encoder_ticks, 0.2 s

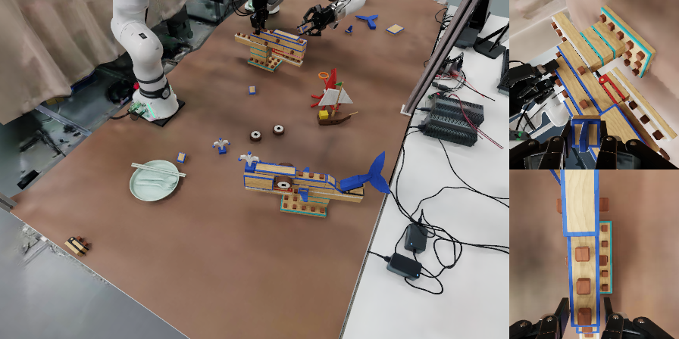R joints 68 14 0 -118 0 131 71, 213 19 173, 0 0 -100, -5 -100 0, 42. L joints -11 33 -10 -114 -67 96 -93, 388 119 171, -55 -81 -21, 53 -14 -84, 31. Camera 838 -1160 901, -28 50 -82, 88 48 -1
2820,2203,2051,706,2044,3544,2858,42,1923,2422,1932,750,1281,3136,989,31

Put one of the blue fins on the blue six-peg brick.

2820,2203,2051,706,2044,3544,2858,42,1937,2335,1920,565,1146,3182,966,0
